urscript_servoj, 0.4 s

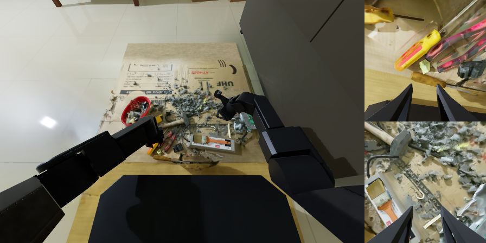R joints -28 10 9 -53 -2 48 51, 617 -162 142, 26 31 -91, 76 -65 0, 41. L joints 28 -19 -59 65 65 51 -68, 471 168 76, -20 -6 -98, 29 -96 0, 36. Torso joints 328. Base. Camera 220 26 745, 50 1 -86, 0 -100 -1
servoj([-0.4883, 0.1738, 0.1558, -0.9301, -0.0431, 0.8330, 0.8970]) # right
rq_move(149) # right
servoj([0.4908, -0.3360, -1.0300, 1.1314, 1.1276, 0.8862, -1.1801]) # left
rq_move(164) # left
set_torso([0.328])
set_base([0.000, 0.000, 0.0000])

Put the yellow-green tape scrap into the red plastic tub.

servoj([-0.4883, 0.1738, 0.1550, -0.9316, -0.0437, 0.8328, 0.8973]) # right
rq_move(148) # right
servoj([0.4755, -0.3415, -1.0319, 1.1679, 1.1123, 0.9178, -1.1069]) # left
rq_move(165) # left
set_base([0.000, 0.000, 0.0004])
